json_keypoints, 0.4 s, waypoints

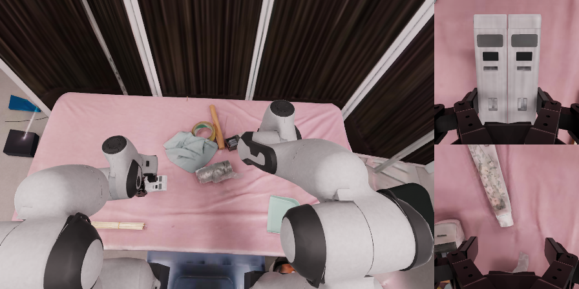R 490 -192 134, 4 0 -100, -95 -32 -3, 76. L 340 263 87, -2 -4 -100, -99 -14 2, 58. Camera 25 -26 1077, 46 2 -89, 7 -100 2
{"right": {"points": [485.2, -191.6, 254.4, 535.0, -176.9, 136.1, 444.1, -207.5, 132.9]}, "left": {"points": [342.4, 268.1, 207.0, 301.7, 258.2, 88.0, 379.0, 268.8, 86.3]}}

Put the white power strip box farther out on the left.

{"right": {"points": [552.8, -141.0, 242.4, 596.1, -120.1, 122.4, 509.3, -161.3, 122.3]}, "left": {"points": [311.9, 304.1, 166.6, 293.0, 300.9, 46.6, 331.5, 304.5, 46.7]}}
